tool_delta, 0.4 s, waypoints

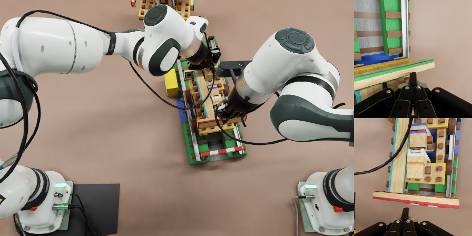R 139 740 274, -22 97 -8, 95 23 18, 0. L 123 828 509, 52 85 8, 84 -53 14, 0. Camera 1035, -1 94 35, 100 1 0

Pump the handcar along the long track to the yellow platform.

R516500482498505503500 L497497516498500500501
